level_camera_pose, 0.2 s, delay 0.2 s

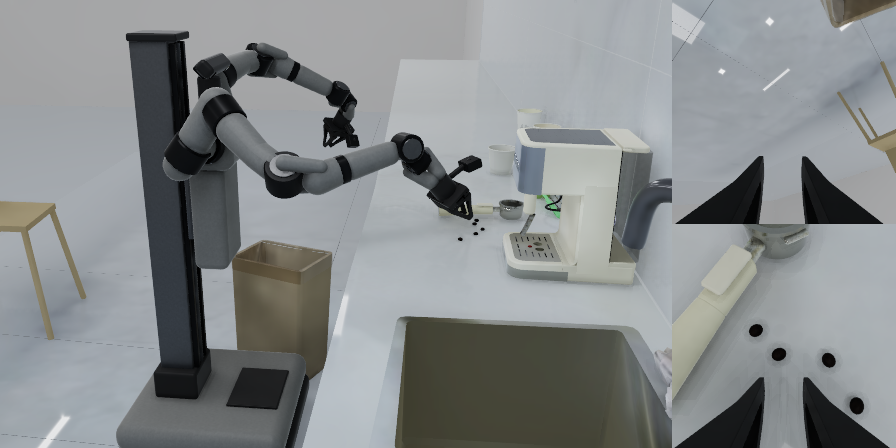R 316 537 1543, 62 73 29, 42 0 -91, 24. L -27 540 2294, -45 84 31, -76 -17 -63, 23. Camera 573, 0 34 94, 100 0 0
R579634636562573529542500409024 L493635823455584531424483437023

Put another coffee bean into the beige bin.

R580635636562573529542500409025 L493635823455584531424483437025
